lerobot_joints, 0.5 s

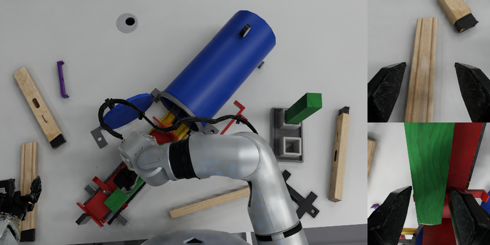R joints -102 -3 91 7 34 48 61, 204 86 100, -2 2 -100, 70 72 0, 43. L joints 39 49 31 -8 -46 33 -21, 180 377 53, 72 6 -69, 9 -100 1, 54. Camera 123 12 839, 23 -1 -97, -4 -100 0
{"right_j1.pos": -102.4, "right_j2.pos": -2.6, "right_j3.pos": 91.4, "right_j4.pos": 6.9, "right_j5.pos": 33.7, "right_j6.pos": 47.6, "right_j7.pos": 60.9, "right_grip.pos": 52, "left_j1.pos": 39.2, "left_j2.pos": 48.6, "left_j3.pos": 31.2, "left_j4.pos": -8.3, "left_j5.pos": -45.6, "left_j6.pos": 33.5, "left_j7.pos": -20.7, "left_grip.pos": 66}

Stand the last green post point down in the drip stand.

{"right_j1.pos": -101.7, "right_j2.pos": -2.7, "right_j3.pos": 91.5, "right_j4.pos": 6.6, "right_j5.pos": 33.7, "right_j6.pos": 47.4, "right_j7.pos": 60.4, "right_grip.pos": 18, "left_j1.pos": 40.0, "left_j2.pos": 48.7, "left_j3.pos": 31.3, "left_j4.pos": -8.9, "left_j5.pos": -45.3, "left_j6.pos": 34.1, "left_j7.pos": -20.0, "left_grip.pos": 67}
